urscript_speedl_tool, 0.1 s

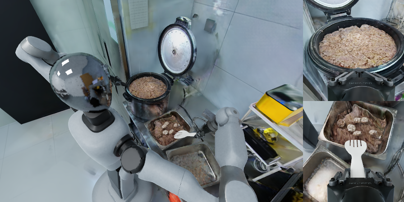R 286 790 439, -24 95 21, 66 0 75, 34. L -207 730 870, 79 60 12, 14 1 -99, 0. Camera 1019, 0 73 69, 100 0 0

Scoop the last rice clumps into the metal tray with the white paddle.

speedl(in_tool([0.035, -0.002, -0.120, -0.08, 0.43, 0.12]), a=5) # right
rq_move(255) # right
speedl(in_tool([0.000, 0.000, 0.000, 0.00, 0.00, 0.00]), a=5) # left
rq_move(255) # left
